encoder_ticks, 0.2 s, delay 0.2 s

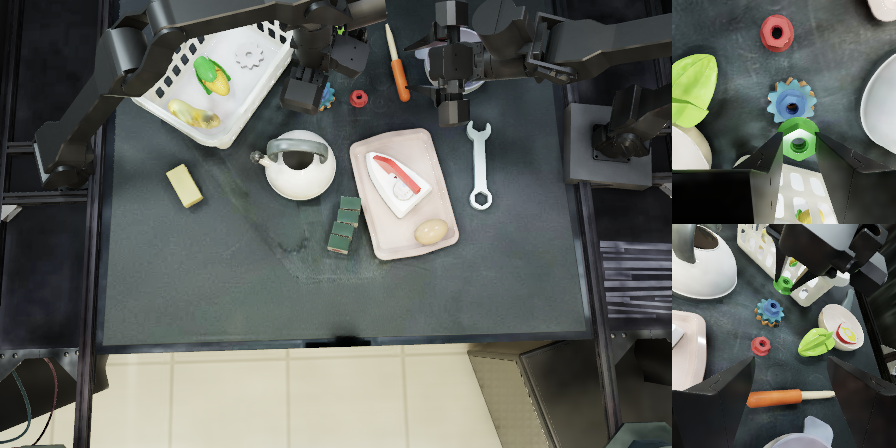R joints -9 76 32 8 0 -31, 110 -121 130, 24 78 -58, 91 3 42, 54. L joints 7 135 129 -84 -1 33, 128 39 84, 1 2 -100, -95 30 0, 20. Camera -314 19 961, 20 -1 -98, -5 -100 0
1945,2909,2417,2136,2047,1698,54,2132,3586,3512,1087,2040,2428,20

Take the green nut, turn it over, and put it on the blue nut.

1945,2909,2417,2136,2047,1698,54,2126,3616,3492,1135,2038,2425,0
